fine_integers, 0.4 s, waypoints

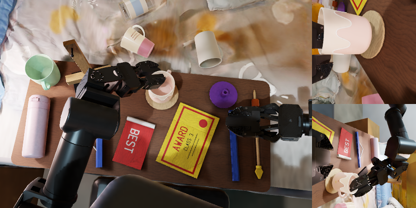R 315 -160 250, 1 91 -41, 100 -1 0, 0. L 462 47 166, 45 -65 -61, 83 56 1, 10. Camera 164 24 925, 26 3 -97, 10 -99 0
31460,-15998,25019,-15213,-15092,-9861,0,46235,4733,16593,10719,20100,-5152,1045

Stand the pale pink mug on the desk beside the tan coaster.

31440,-15998,25001,-15214,-15089,-9855,0,46164,4645,15885,10738,20132,-5155,0
